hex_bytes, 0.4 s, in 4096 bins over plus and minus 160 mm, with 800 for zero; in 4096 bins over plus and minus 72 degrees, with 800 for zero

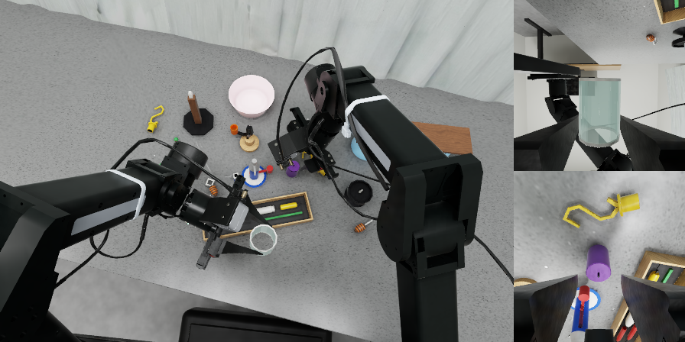R 108 675 290, -23 97 -12, 39 -2 -92, 42. L 17 575 97, 89 26 -37, 38 0 93, 47. Camera 743, 2 93 36, 100 -2 0

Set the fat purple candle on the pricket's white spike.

7FA7EA9887FB8008007D28047FF801800800800AC6
